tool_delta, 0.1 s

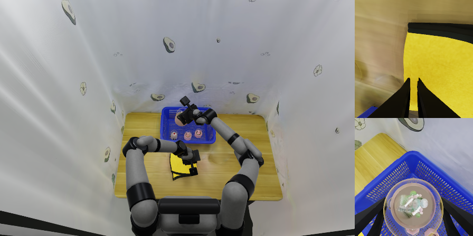R 20 1085 695, -54 69 49, 71 6 70, 76. L 79 1259 463, 21 98 2, -96 21 -16, 8. Camera 1293, -1 85 52, 100 1 0

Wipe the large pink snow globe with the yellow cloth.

R497505551487491506459 L494496503499499497492
